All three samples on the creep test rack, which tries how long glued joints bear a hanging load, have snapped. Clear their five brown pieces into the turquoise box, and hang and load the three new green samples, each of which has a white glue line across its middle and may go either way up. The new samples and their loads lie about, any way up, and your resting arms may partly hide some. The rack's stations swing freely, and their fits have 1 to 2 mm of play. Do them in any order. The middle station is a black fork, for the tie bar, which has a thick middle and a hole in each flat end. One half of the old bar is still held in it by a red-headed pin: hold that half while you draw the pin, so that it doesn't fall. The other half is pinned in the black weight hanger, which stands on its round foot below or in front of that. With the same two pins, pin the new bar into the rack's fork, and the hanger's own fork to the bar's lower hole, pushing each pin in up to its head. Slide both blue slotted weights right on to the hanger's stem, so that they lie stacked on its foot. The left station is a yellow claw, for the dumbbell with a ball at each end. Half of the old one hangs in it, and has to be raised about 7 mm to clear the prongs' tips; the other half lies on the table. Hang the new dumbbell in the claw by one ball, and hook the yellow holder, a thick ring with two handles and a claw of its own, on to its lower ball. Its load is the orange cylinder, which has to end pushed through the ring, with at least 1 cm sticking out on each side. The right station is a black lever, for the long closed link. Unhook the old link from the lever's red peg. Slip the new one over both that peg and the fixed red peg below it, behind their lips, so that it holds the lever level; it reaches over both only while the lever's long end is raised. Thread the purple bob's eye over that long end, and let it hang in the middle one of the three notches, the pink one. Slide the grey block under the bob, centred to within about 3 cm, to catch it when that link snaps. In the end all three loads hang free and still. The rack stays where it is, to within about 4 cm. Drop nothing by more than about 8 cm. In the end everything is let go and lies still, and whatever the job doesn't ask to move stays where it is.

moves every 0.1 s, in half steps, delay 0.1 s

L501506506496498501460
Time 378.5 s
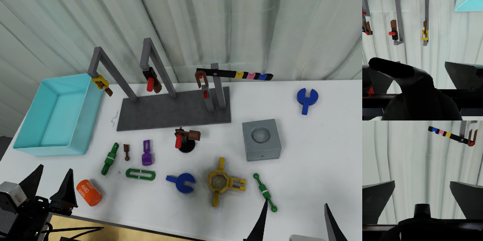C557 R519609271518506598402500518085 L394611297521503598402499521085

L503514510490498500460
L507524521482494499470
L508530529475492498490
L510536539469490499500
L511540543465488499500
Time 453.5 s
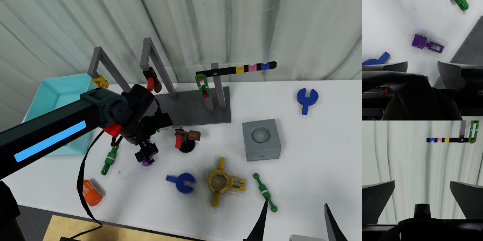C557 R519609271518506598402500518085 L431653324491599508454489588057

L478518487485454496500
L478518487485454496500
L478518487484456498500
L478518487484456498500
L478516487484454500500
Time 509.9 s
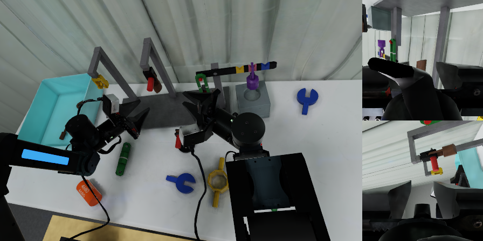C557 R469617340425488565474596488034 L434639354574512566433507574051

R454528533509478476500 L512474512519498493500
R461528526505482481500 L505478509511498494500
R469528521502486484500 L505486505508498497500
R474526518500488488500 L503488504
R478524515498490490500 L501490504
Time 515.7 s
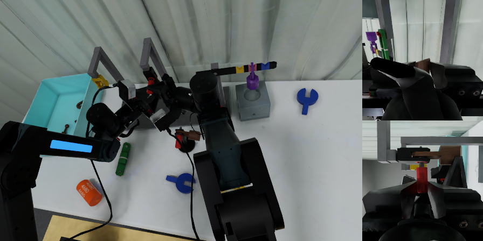C557 R444621354411500546500600500015 L447634364574499567433501574026

R497500482
R497500482
R497500482
R497500482
R498498484
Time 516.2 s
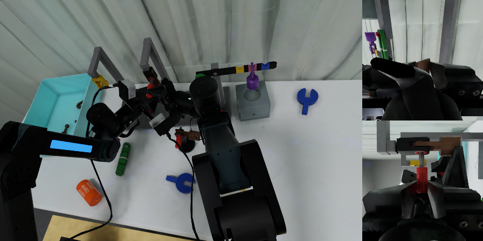C557 R444621350411500545501600500015 L447634365574500568432501574026

R497498482
R497494482
R498488486
R498482490
R499482496
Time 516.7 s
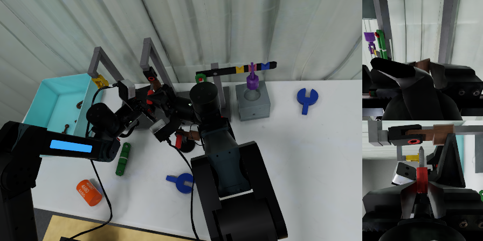C557 R443623347411502545501600497015 L446634365573500568432502573026

R500484498
R500486498
R500486498
R498486498
R498488498
R500494500
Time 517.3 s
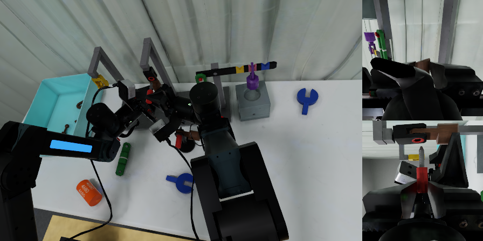C557 R443622346411501545501600499015 L446634365573500568432502573026

R500496500
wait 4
R509496493 L500504500
R516492487 L500506500
R532480473498500500490 L500514500
R549472460 L500520500
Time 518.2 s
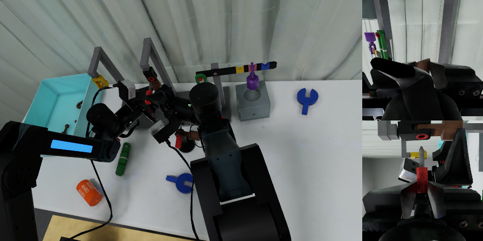C557 R444620344410501544501600499015 L446635365573500568432501573026

R536478472 L500514500
R534478473498498500490 L496516501498500500490
R543480463 L492522499
R530482469 L492520499
R524488484 L467518495492492501490
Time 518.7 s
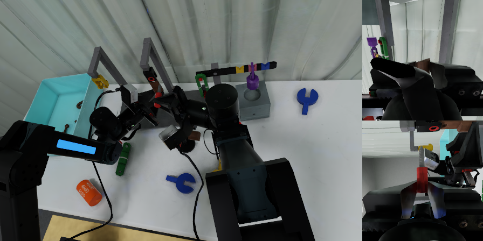C557 R454614336410501544500600498015 L446640364574501568432502574026

R518496487 L445516486488486502490
R510496488 L425510485484482502490
R505498493 L421500486484480502490
L419498486482480503490
L448500492486486502490
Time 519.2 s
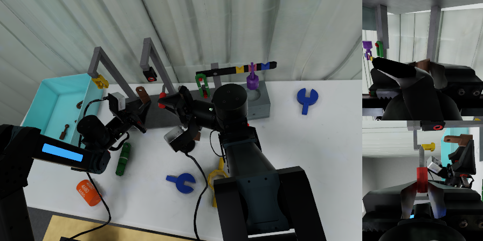C557 R456612334410501544500600497015 L433643360567510574425508566026

L448502492486486502490
L439502485484484502490
L421502484482480503490
L446500490488484502490
L446502488486484502490
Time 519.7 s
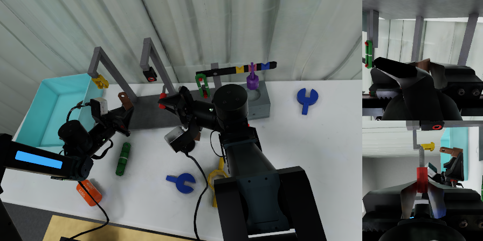C557 R457612334410501544500600497015 L418643356557520580418515555026

L437502483482482503490
L418500482480478501490
L448502490488486500490
L448504490486486500490
L437504485484482500490
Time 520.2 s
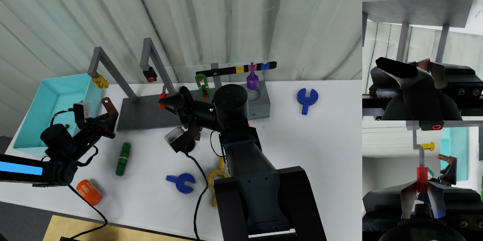C557 R457612334410502544500600497015 L405644352546531583411520542026

L423502483482478501490
L422504494480478501490
L420504504478478499490
L425502509480478499490
L428502521480480499490
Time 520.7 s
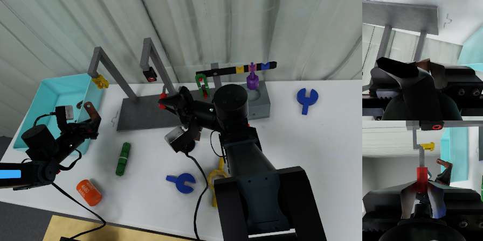C557 R457612334410502544500600497015 L387644351532543584406526523026

L432502531480482499490
L426502535480480499490
L452508519486488500490
L455508521486488498490
L446506530484488498490
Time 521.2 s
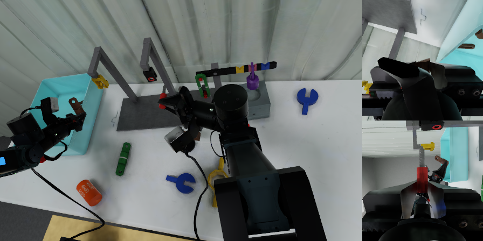C557 R457612334410502544500600497015 L375644357523552582405528509026

L429502539481484497490
L451506522486488498490
L453508521484488498490
L446506530481488497490
L429502537481484497490
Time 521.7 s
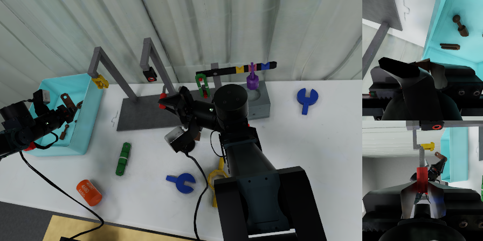C557 R457612334410502544500600497015 L363645365518561577405531497026

L450506520486488498490
L454508519484490498490
L446506528481488497490
L428504535481486497490
L450508518486490498490
